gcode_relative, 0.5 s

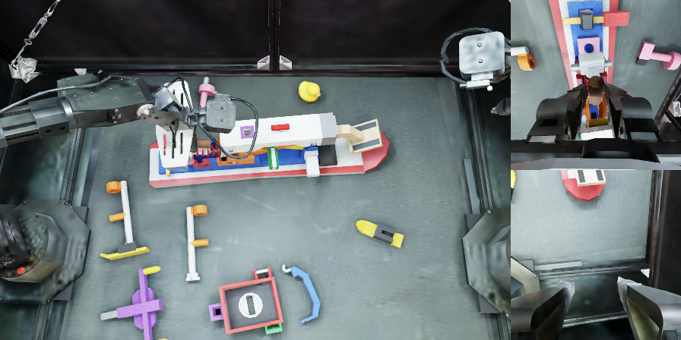R 207 -332 286, 19 9 -98, 98 -2 19, 39. L 202 154 111, 13 -20 -97, 99 6 12, 19. Camera -127 -7 849, 35 5 -94, 3 -100 -4

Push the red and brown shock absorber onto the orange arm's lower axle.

T2 G91 G1 X0.6 Y-5.0 Z-1.5 A0.0 B0.0 C0.0 S0.0
